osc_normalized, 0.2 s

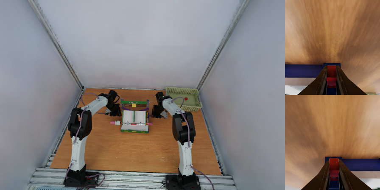R 431 -134 39, 2 36 -93, -100 4 -1, 13. L 433 137 35, 0 -35 -94, 100 -3 0, 13. Camera -51 -64 895, 63 2 -77, 3 -100 0

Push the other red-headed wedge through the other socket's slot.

[0.005, -0.046, -0.008, -0.010, 0.007, -0.002, 1.00, -0.001, 0.036, -0.007, 0.014, -0.014, -0.003, 1.00]
